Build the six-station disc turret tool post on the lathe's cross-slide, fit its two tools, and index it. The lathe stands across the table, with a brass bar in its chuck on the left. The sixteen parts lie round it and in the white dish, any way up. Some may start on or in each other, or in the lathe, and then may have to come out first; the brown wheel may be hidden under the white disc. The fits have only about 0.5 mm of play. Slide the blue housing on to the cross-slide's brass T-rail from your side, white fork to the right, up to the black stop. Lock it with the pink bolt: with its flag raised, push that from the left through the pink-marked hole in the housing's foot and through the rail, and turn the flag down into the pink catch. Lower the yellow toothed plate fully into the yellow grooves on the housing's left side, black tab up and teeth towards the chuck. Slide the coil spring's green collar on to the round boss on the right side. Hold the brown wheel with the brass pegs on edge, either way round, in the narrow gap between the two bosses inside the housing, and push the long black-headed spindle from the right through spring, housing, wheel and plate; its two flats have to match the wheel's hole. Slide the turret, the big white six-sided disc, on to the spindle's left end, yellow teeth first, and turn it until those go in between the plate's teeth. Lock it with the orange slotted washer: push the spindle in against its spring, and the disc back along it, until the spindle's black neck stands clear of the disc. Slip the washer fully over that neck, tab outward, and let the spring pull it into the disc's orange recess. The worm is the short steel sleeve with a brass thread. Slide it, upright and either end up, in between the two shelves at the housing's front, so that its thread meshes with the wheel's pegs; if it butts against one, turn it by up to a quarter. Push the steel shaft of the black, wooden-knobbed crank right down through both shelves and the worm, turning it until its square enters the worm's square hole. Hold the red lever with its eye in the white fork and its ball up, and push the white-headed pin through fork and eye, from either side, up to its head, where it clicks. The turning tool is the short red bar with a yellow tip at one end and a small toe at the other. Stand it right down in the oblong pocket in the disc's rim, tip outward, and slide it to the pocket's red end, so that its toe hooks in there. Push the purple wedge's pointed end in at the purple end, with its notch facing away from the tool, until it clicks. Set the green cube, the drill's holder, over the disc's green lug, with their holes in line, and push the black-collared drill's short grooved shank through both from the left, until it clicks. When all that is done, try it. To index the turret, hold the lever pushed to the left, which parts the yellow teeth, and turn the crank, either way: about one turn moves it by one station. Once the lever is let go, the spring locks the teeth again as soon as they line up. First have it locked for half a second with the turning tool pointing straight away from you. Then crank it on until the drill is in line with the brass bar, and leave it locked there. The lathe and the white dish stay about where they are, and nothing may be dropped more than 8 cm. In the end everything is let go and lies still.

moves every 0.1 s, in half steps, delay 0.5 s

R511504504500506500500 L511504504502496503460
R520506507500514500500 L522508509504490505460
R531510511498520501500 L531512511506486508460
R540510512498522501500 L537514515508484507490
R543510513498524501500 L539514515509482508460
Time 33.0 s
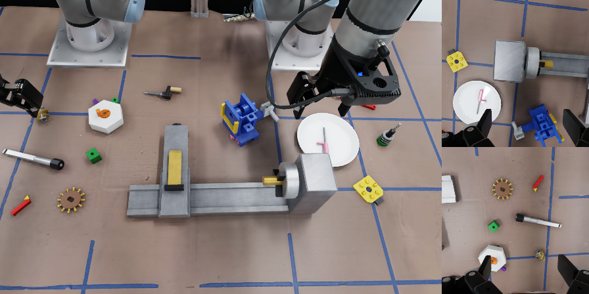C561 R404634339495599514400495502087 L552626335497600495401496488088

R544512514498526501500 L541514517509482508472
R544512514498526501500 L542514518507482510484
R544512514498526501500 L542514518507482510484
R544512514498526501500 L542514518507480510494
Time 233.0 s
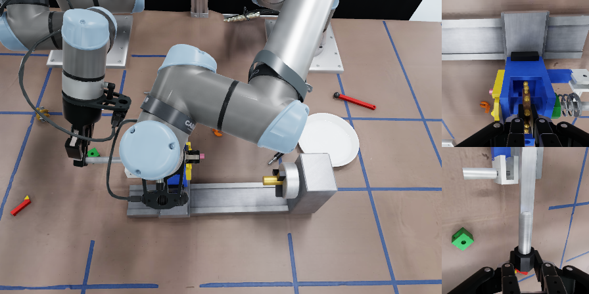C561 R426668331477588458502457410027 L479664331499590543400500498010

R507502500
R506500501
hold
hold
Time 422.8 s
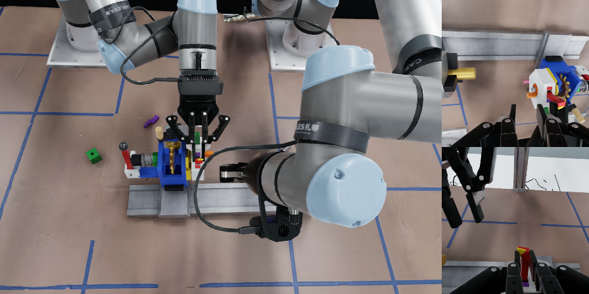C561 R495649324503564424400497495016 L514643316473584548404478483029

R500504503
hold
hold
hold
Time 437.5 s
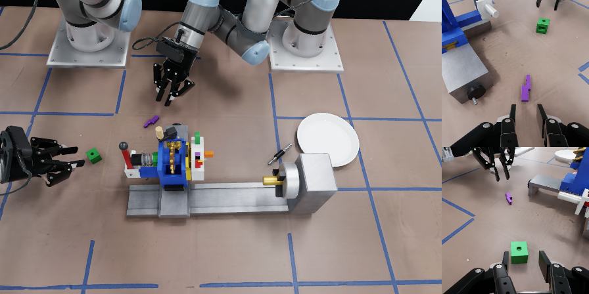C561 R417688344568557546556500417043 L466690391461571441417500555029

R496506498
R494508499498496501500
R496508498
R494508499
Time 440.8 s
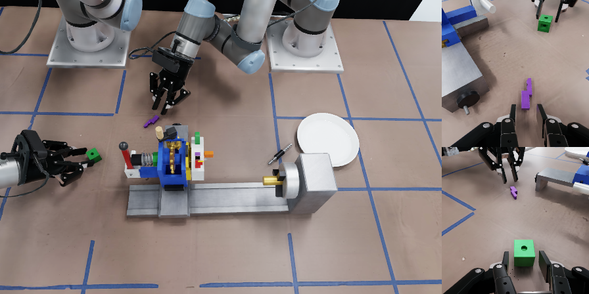C561 R421695348566557549559500420043 L462695386461570441417500555029

R505502504 L496508495
R505502504 L496508495
R505502504 L496508495
R505502504 L496508495
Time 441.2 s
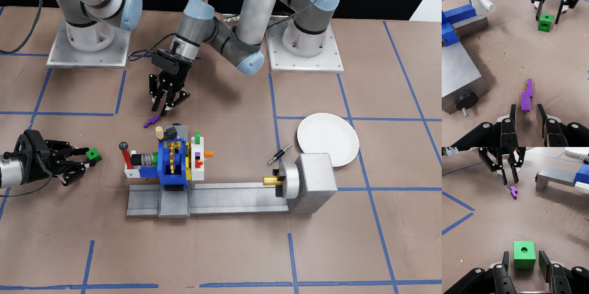C561 R421696349566557549559500420043 L462695385461570441417500555029

R507502502 L496508495
R507502502 L496508495
R505502504 L496508495
R504502502500502500460 L498506497502500499472
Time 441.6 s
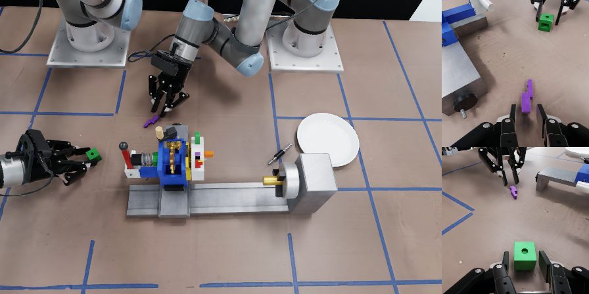C561 R422696349566557549559500420043 L462696385461570441417500555029

R503500500500502500460 L498506497502502499472
R503498500500502500460 L499504498502502499472
R500498500
R500498500497500500464 L500502500500500500485
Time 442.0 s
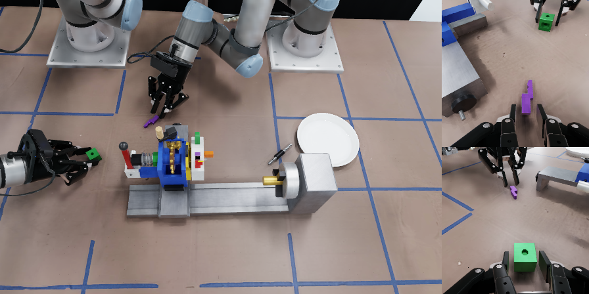C561 R423697350566557549559500420043 L461697384461570441417500555029

R500498500497500500471 L500502500500500500490
R500498500498500501471 L500502500500500500490
R500500500500500500471 L500502500500500500490
hold
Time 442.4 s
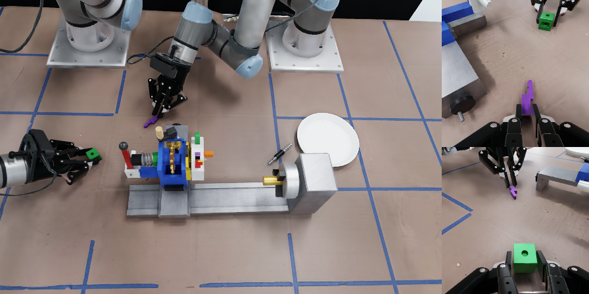C561 R423697350566557549559500419028 L461697384461571441417500556011

hold
hold
hold
hold
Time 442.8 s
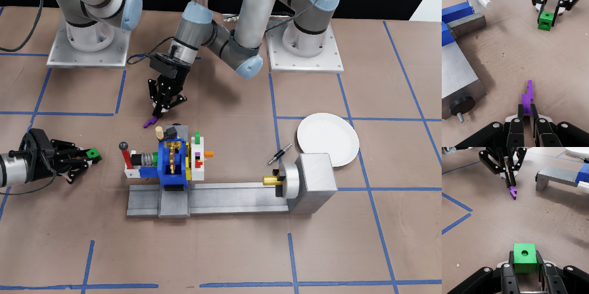C561 R423697350566557548559500419028 L461697384461571441417500556011

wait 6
R500486500 L501490502
R500474500 L501478502
R500462500 L501466502
R500454497 L502456499
R504452495504506505490 L502452496496504501490
R505452491506510508490 L505450494492508499490
R509452488510514510490 L507450490489512499490
R510454487511516511490 L507450487486514498490
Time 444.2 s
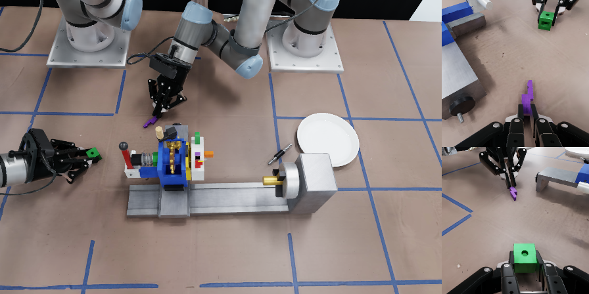C561 R423695350566557549559500419028 L461696384461571442417500556011

R512458486514520515490 L509452483482518496490
R515462483517522515490 L511454479476520495490
R515464481519524518490 L513454477474524495490
R515470483517522515490 L511460479476522495490
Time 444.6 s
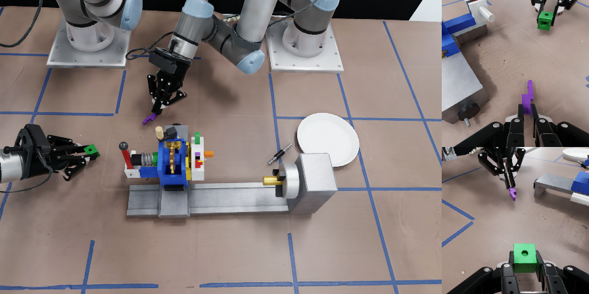C561 R423690350566557548557503418028 L461691383460570441418502558011

R515470481518524517490 L511460479476522495490
R515470481518524517490 L513460477475524494490
R517470479519526518490 L513460475474526495490
R515474483518522517490 L511464479476522495490
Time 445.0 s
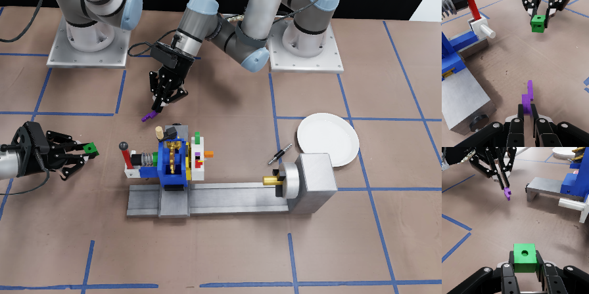C561 R425685348567558546550512414028 L462686381456566439423508563011

R515472483518522517490 L511464479476524495490
R517472482519524518490 L511464479475524494490
R517470479519526518490 L512462476474526495490
R515474483515522516490 L511466479476522495490
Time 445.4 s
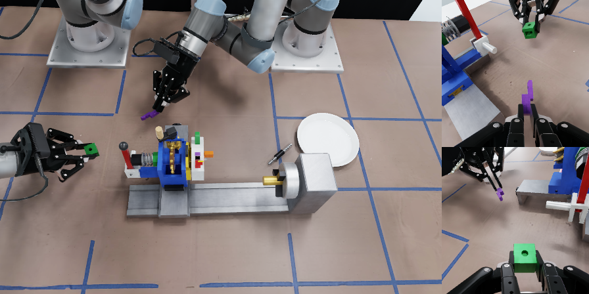C561 R427682346567559544540522411028 L464681378452561437430516570011

R515472481516524518490 L511464479476522495490
R515472481516524518490 L513464477475524494490
R517470479519526518490 L513462477472526494490
R514474482517522515490 L513466480476522495490
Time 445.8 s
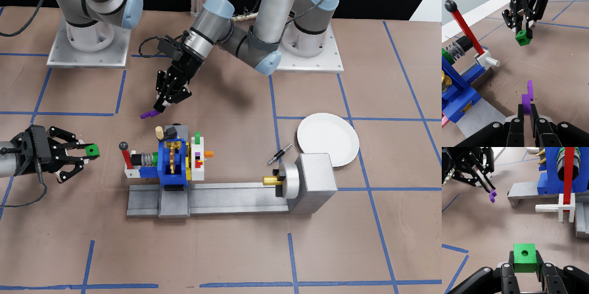C561 R428679344567561543529532410028 L465677376447556437438525574011

R514472482518522517490 L511464479476522495490
R515472481518524517490 L513462477475524494490
R518470481519526518490 L513460477474526495490
R515472483518522517490 L513464480476522495490
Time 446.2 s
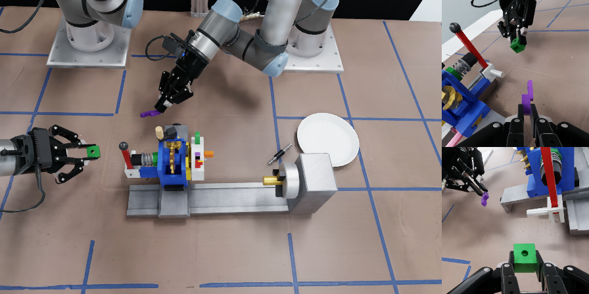C561 R430676342567562541517540410028 L466674373441551437446534577011

R515472483518524517490 L513464480476522495490
R515472481518524517490 L511462479475524494490
R515470481519526518490 L513460477472526494490
R515474483515522516490 L511464479476522495490
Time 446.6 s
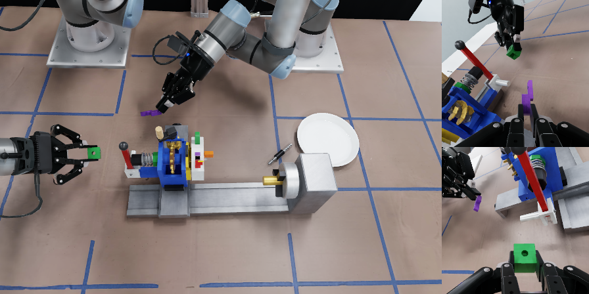C561 R432674340566564539506548413028 L468670370436546438455543579011

R514472482516522518490 L513464480475524494490
R515472481518524517490 L511464479475524494490
R517470479519526518490 L513460477474526495490
R515474483518522517490 L513466480476522495490
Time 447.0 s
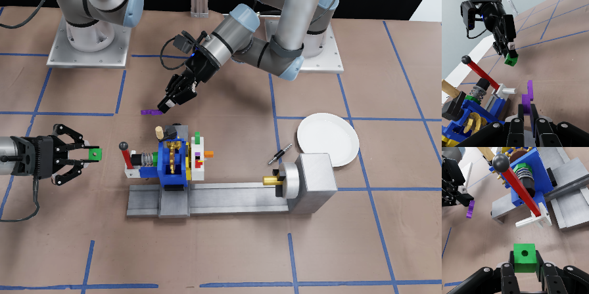C561 R434671338565565538493555417028 L469666367431542441464551578011

R517472482518524517490 L511464479476524495490
R517470482519524518490 L513464477474524495490
R518468481520526520490 L513462475472526494490
R513474485517522515490 L511468479476522495490
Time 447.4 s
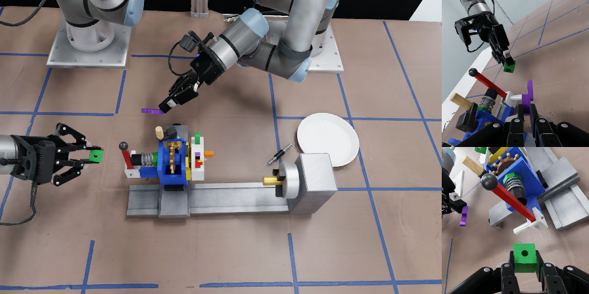C561 R435668336564567537481560422028 L471662365426538444473560576011

R515472483518524517490 L511466479475524494490
R515470483519524518490 L513466477474524495490
R517468479520526520490 L513464475472528494490
R519466478523530523490 L515462473470530493490
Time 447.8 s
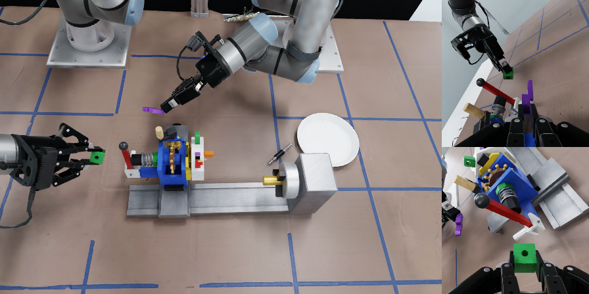C561 R437665333563569536469565430028 L472658362422534448482568571011

R520464477524532525490 L516462472467532493490
R519464478523530523490 L516464472467530493490
R520462477525532523490 L516464472467532493490
R520462477525532523490 L515464471467532493490
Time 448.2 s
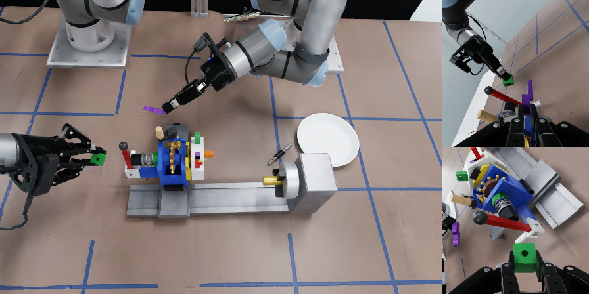C561 R439662331561571535458567439028 L473654359417531453491575565011

R520464480524530522490 L516468472467532493490
R521466479525532523490 L516468472467532493490
R521466479525532523490 L518470471467532493490
R519468478524530522490 L516472472468530494490
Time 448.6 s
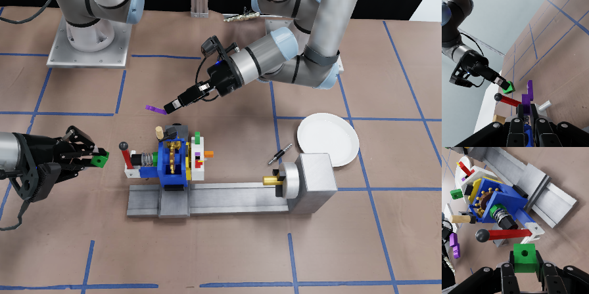C561 R441658329559573535444568452028 L475650356413528461502583555011

R519468478524532522490 L516474472467532493490
R520468477525532523490 L515474471467532493490
R519468478524530522490 L515476473467532493490
R521468479525532523490 L516478472467532493490
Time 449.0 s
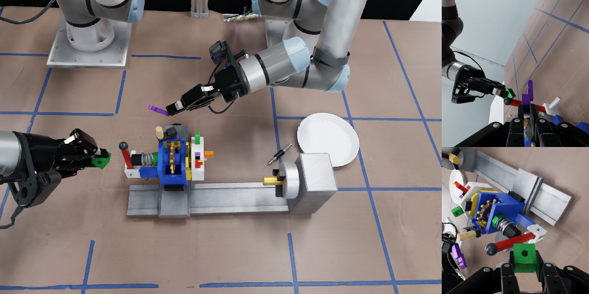C561 R444654326556575535432566468028 L477647352409526469511590543011

R521466479525532523490 L516480472467532493490
R520468480524530522490 L516482472468530494490
R520466480525532523490 L516482472467532493490
R520466477525532523490 L516484472467532493490
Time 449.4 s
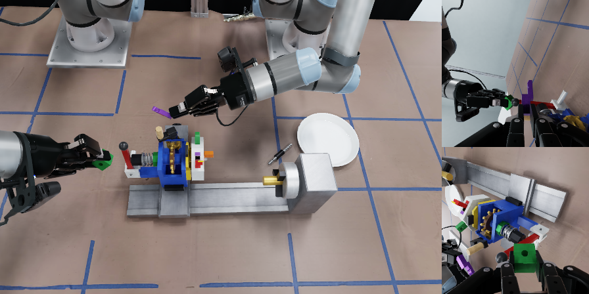C561 R446650323554576536423562484028 L479644349406526478519594528011

R519468478524530522490 L515484473468532494490
R515476483518524517490 L518486471464534492490
R510484490511516511490 L520486470461538492490
R506492495506508505490 L516488475470530493490
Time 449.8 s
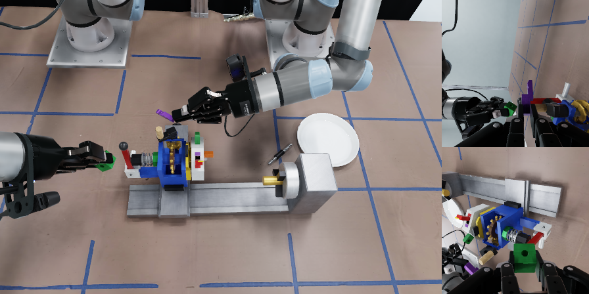C561 R448646321551577537416555501028 L481642345404526487525596513011

R503496498502504503490 L518490474467534493490
L518490474465536491490
L516492478470530493490
L516492475467532493490
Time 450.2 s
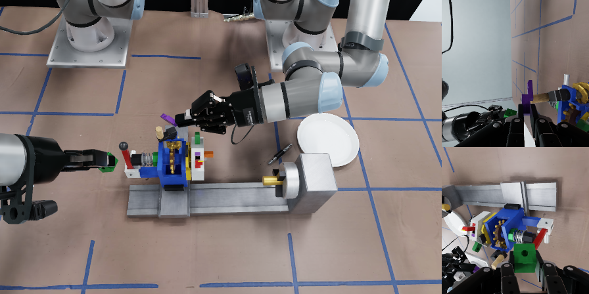C561 R450643318549578538413547516028 L483641341404528497528596496011

L519494473465536491490
L515496476471530492490
L518496474468532492490
L518496471465536491490
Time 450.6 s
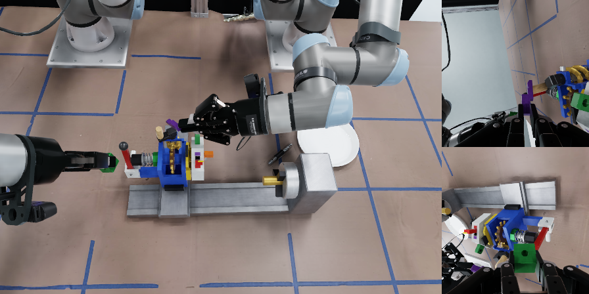C561 R451642318549578538413546518028 L485640338405532506530593478011

L516496475471530492490
L516496472468532492490
L518496471465536491490
L515498476471530492490
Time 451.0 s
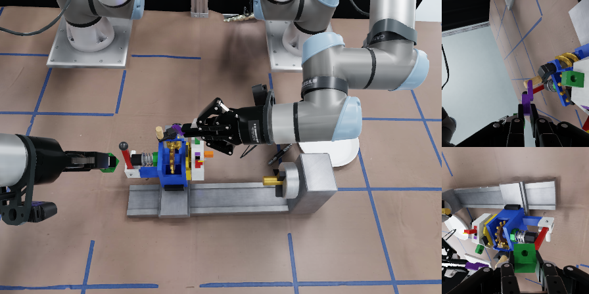C561 R451642318549578538413545518028 L487639335408536514529588462011

L516498475468532492490
L516498472468534492490
L515498476470530493490
L515496473470530493490
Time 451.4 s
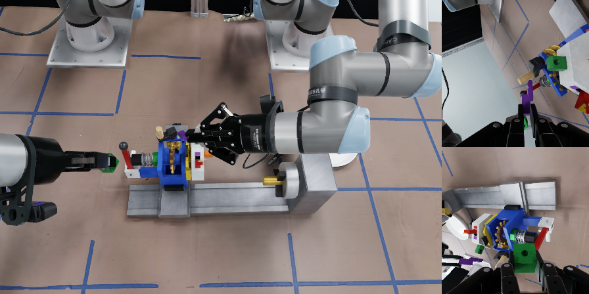C561 R451642318549579538413546518028 L489639331411541521525581448011

L515496476471530492490
L515498476472528494490
L513498480478524494490
L511502481478524494490
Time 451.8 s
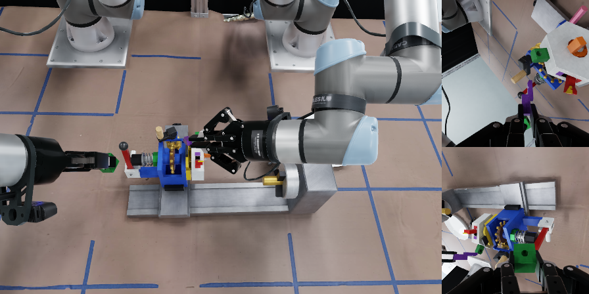C561 R451642318549579538413546518028 L492638328416547527520573434011

L511506484478522494490
L509510485478522494490
L510512487478522494490
L508510491484518495490
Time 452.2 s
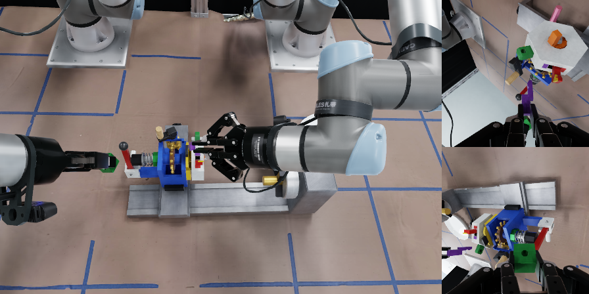C561 R451642318549578538413546518028 L493638325421553530513564424011

L505510496488512497490
L503512500493508498490
L500512503496504498490
L498512504
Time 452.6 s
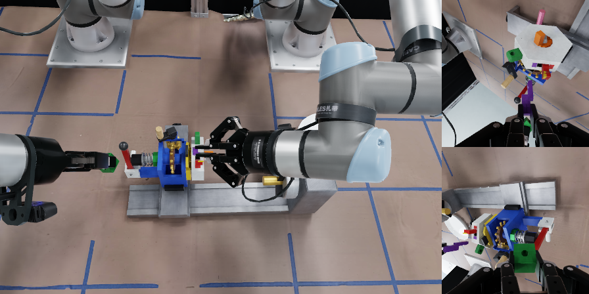C561 R451642318549578538413546518028 L495639323425557532508557418011

L499514506
L498514507
L498512507
L498510507
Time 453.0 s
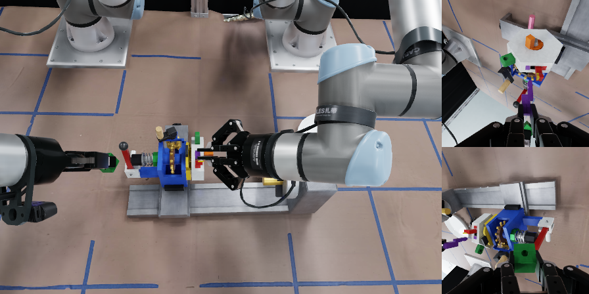C561 R451642318549578538413546518028 L496640322427560533504553415011

L499510506
L499508506
L499508506
L499508506
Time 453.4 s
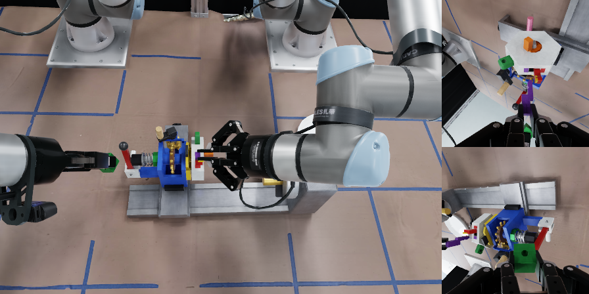C561 R451642318549578538413546518028 L496641322427560533504552415011

L499506506
L499506506
L499506506
L499506506
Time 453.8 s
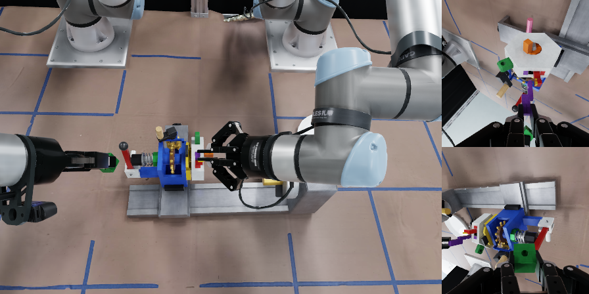C561 R451642318549578538413546518028 L496642323427560533504552415011

L499506506
L498504504
L498502504
hold
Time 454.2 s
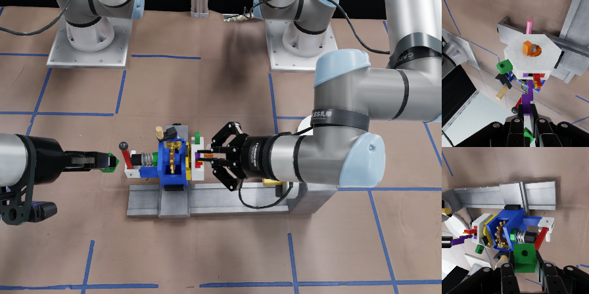C561 R451642318549578538413546518028 L496643323427560533504552415011

hold
hold
L500502503497502500490
L501506504
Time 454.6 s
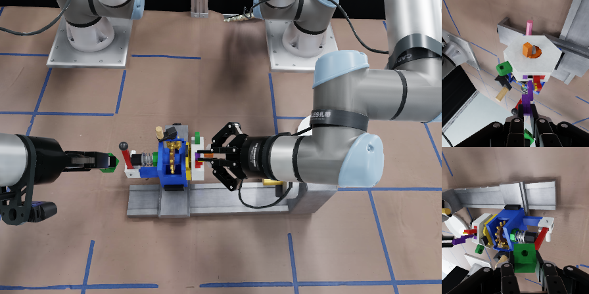C561 R451642318549578538413546518028 L496644324427560533504552415011

L501508504497504500490
L500508503
L500508503
L500508503
L500508503
L501510504
L501510504
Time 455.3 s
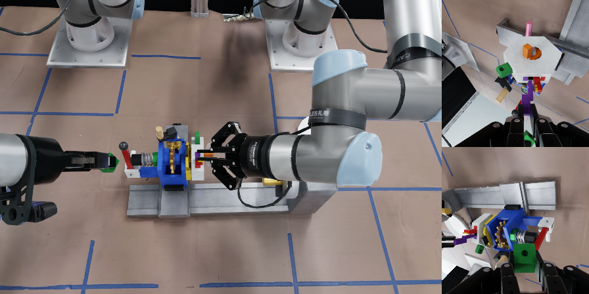C561 R451642318549578538413546518028 L495645324428560534503551414011

L501510504
L500508503
L500506503
L500506503
